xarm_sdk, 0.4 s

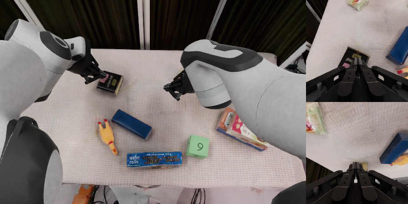R 538 -59 129, 18 61 -77, -94 33 4, 1. L 578 201 134, 11 -52 -85, -98 -18 -2, 1. Camera 180 2 852, 38 -1 -93, 4 -100 2
right.set_servo_cartesian([537.7, -59.1, 129.1, 177.0, 39.5, -111.3])
right.set_gripper_position(14)
left.set_servo_cartesian([577.9, 201.4, 133.7, -178.5, -31.9, -80.4])
left.set_gripper_position(14)

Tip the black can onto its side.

right.set_servo_cartesian([565.5, -7.0, 115.3, 169.5, 34.9, -125.6])
right.set_gripper_position(0)
left.set_servo_cartesian([604.2, 221.3, 123.4, -178.1, -34.8, -79.5])
left.set_gripper_position(0)
